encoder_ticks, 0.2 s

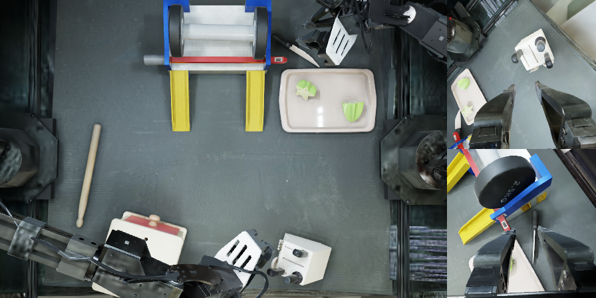R joints -55 -7 38 46 34 -56, 255 -171 128, 16 61 -78, 88 -45 -17, 28. L joints -23 17 -8 21 42 6, -172 -81 208, -3 -67 -74, -77 49 -41, 27. Camera -1 1 854, 3 -1 -100, 1 -100 1
1427,1971,2485,2576,2435,1409,28,1789,2247,1959,2290,2522,2116,27

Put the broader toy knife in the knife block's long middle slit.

1414,2005,2476,2586,2443,1407,29,1795,2233,1980,2313,2515,2133,28
